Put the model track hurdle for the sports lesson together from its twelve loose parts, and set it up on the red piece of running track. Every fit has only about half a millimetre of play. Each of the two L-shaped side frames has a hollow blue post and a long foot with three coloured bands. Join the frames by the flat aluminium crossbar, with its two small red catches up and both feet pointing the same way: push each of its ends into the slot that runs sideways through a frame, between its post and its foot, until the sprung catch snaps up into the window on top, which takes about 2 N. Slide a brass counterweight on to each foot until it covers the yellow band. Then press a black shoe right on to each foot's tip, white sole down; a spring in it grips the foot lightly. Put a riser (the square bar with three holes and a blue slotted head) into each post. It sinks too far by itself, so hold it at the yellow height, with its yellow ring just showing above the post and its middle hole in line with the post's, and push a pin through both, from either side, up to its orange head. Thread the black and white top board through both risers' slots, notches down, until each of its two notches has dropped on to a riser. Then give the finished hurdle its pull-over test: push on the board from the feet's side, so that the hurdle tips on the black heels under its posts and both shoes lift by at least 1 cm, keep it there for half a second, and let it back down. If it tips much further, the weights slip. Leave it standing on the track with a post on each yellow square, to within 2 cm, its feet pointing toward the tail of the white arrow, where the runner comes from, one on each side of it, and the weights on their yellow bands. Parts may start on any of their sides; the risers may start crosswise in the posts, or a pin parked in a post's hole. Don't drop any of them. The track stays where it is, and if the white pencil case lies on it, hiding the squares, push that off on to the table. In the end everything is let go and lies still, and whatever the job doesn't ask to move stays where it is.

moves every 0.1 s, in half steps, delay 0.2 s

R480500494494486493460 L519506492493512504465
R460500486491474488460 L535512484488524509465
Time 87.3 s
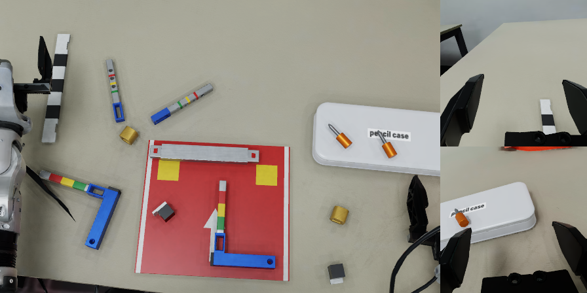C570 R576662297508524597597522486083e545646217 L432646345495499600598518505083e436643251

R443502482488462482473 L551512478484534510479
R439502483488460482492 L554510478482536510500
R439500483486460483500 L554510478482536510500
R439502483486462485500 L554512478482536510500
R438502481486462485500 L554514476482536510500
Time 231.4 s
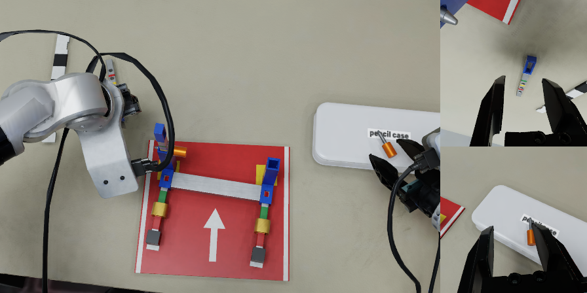C570 R554653307459549577588500547038e562625228 L463665322502594533405511472039e431608277

R528524490495510497500 L486500511505504515500
R526524490496510499500 L488500511505502515500
R526522490496508499500 L488500509505502515500
R526522490496508499500 L490500510505504513500
R526522490495508497500 L489500513507502513500
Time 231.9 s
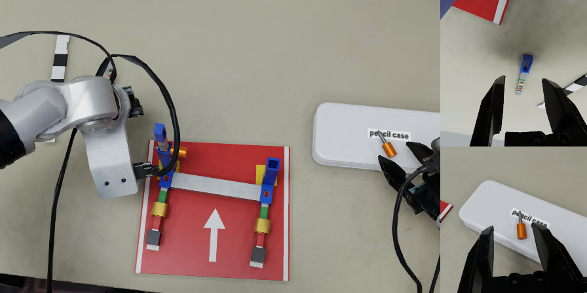C570 R557655307463549579591500542038e562626228 L462666323494594534403503476039e433608278

R520520489493506497500 L488500511504502509500
R514516489493504497500 L490498508504500507500
R512514489493502497500 L490496508
R510512490493502497500 L492496508
R510512490493502497500 L494496508
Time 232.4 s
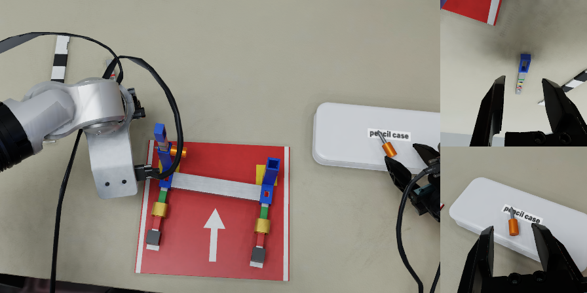C570 R560656307465548580592500540038e562627228 L461667323490593535402498478039e434608279

R508512490493502497500 L494496508
R506510490 L497498505
R505508493 L497498503
R503504497
hold
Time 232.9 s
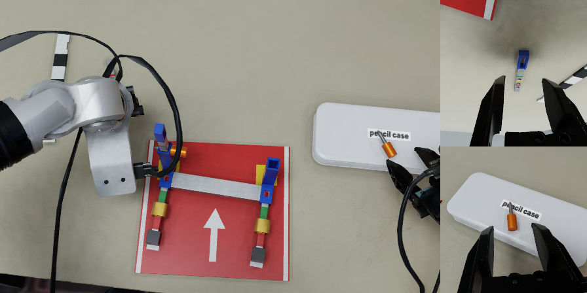C570 R560658306466550579592500539038e562627227 L460666324489592537403497478039e434608279

hold
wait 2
R498512509 L498516502502498498500
R495522515 L499528506502496498500
R492526518 L499534506
R491522516 L499530506
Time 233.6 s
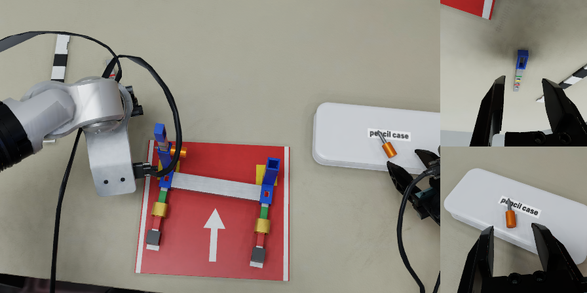C570 R561659306467552579592500538038e561627228 L460667325488592537403497477039e434608279

R493518514 L497526505
R490514512 L498524502
R490514510 L498522500
R490512512 L500522500
R490512512 L500522500
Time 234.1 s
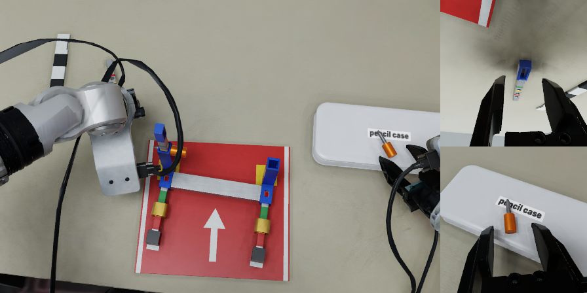C570 R560664309468552579593500538038e559629232 L460672326488592538403498475039e436611279

R492510510 L500518498
R493506506 L499514496
R492506502502498502462 L499510496500500500462
R492504500500498502462 L501508496500500500462
R494504499500498502476 L501506496500500500476
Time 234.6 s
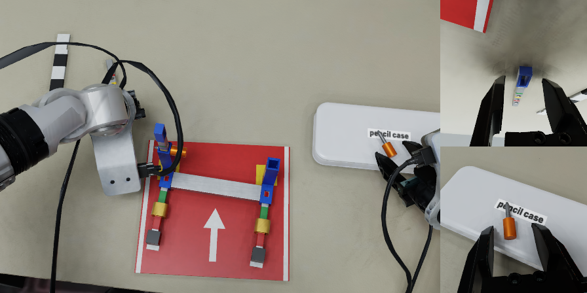C570 R559665311467551580592499538032e558630234 L459675327488592538403498475032e437612279

R496506499498500500490 L503504495498502500489
R496504499500500500490 L503504495498502500489
R496504499498500500490 L501504496498502500489
R496504499 L501504496
R496504499 L502504498
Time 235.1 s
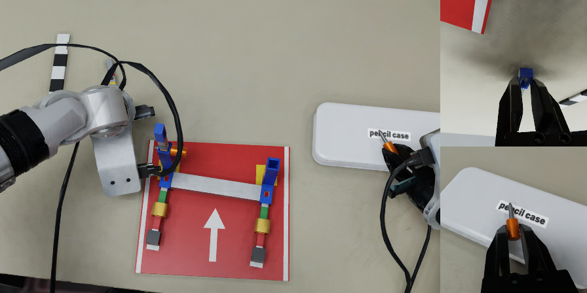C570 R559665311467550580592499539012e558630234 L459675327488592538403498475013e437613279

R498504498 L502504498
R498504498 L502502498
R498504498 L502502498
R498504498
R498504498
R498504498
R498494498 L502482498500500498490
R500482498 L500460498
R498476498500496500490 L501432496500494484490
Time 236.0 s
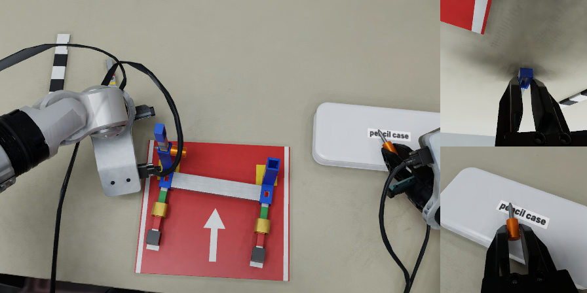C570 R559665311467550580592499538012e558630234 L459675327488592538403498475013e437612279

R500470498504496499490 L502412500504490470490
R498468502508496498490 L504428501504490470490
R495466503510490498490 L510426500503492467490
R493468504512486497490 L510418498504490462490
R497470503512488497490 L504426501505492468490
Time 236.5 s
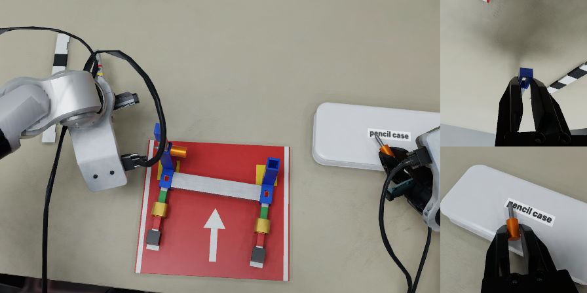C570 R557664310465553577591500541012e559629233 L458664325497593537405508471013e430606277

R495472503511486495490 L512426499505492466490
R492472502511484495490 L510420498504490462490
R495474503511488495490 L502430500505490468490
R494474501511486495490 L508428498505492466490
R492472500511482493490 L507424496503490460490
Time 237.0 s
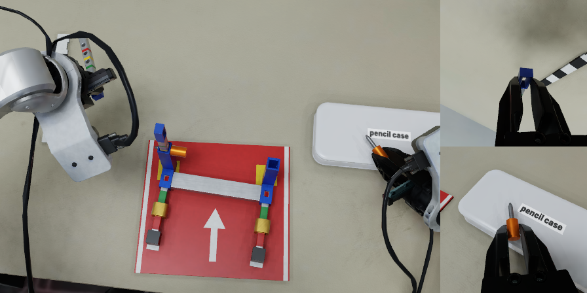C570 R554662308457551574586500551012e559628233 L458650324515591539411530464013e423601272

R487472499513480493490 L507412494502486454490
R487472499513480493490 L512414491500486453490
R487474499513478495490 L520422489495486452490
R487474497513478493490 L522430489493484452490
R487476499513478493490 L530446487491482453490
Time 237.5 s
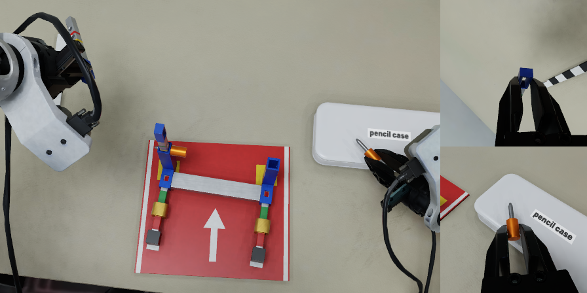C570 R550660307448550569579496562012e560628233 L460637322535584541426552457013e418596266

R483476498513478495490 L534454486488482456490
R485476497513478495490 L539468483484482456490
R483476496511478495490 L541474483482482457490
R483476498511478495490 L543482482481482459490
R483478498513478495490 L543482482479484460490
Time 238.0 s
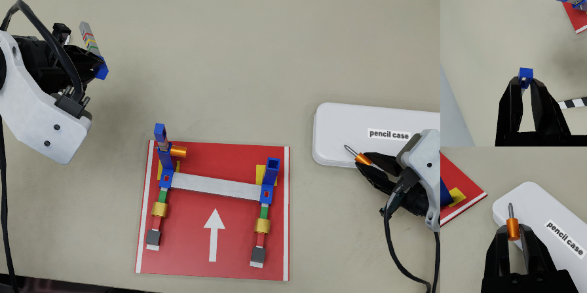C570 R546658305439549562568492573012e559628234 L468629318556574538451566444013e416594263

R483480498513478495490 L543482482477486462490
R483480496513478495490 L545484482475486461490
R483478496511478495490 L547484481473488463490
R483480496511478495490 L547486479471490463490
R483480496511478495490 L551486480470492466490e507524515
